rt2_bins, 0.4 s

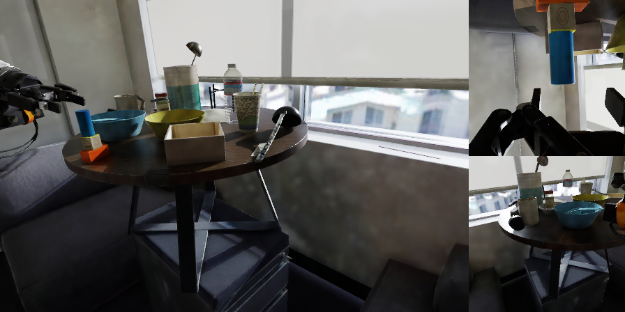R 352 67 133, 33 -89 -31, 94 34 4, 70. Camera 64 -607 227, 76 54 -36, 57 -82 -5

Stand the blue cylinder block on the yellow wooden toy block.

0 126 132 136 129 128 129 54
